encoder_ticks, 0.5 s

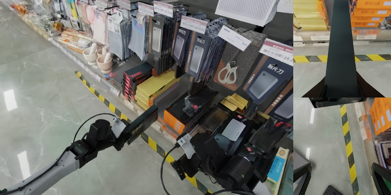R joints 34 47 70 -74 0 0, 161 -202 270, 52 35 -78, 56 -83 0, 98. L joints -39 80 61 -14 9 6, 314 20 219, 54 -65 -54, -77 -64 1, 28. Camera -77 -56 886, 68 -4 -73, -8 -100 -2
2437,2581,2844,1201,2048,2049,98,1605,2961,2744,1886,2153,2114,28

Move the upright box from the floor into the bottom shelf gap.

2437,2581,2844,1201,2048,2049,98,1582,3134,2904,1894,2133,2101,0
